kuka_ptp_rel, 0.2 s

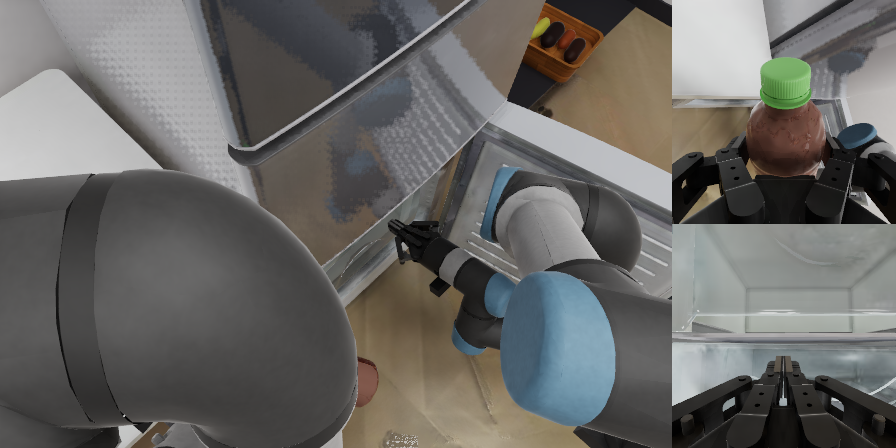R joints -240 44 54 -247 -36 154, 504 -447 -381, 95 -2 -30, 2 100 0, 1. L joints -221 -30 144 -254 -113 -50, 368 -13 75, 29 -76 -59, -16 -64 75, 60. Camera 187 59 757, 33 -33 -89, -71 -71 0

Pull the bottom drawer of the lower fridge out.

R: PTP_REL {A1 0.76, A2 3.25, A3 -5.13, A4 0.29, A5 -0.42, A6 1.58}
R: GRIP(0.0)
L: GRIP(20.3)
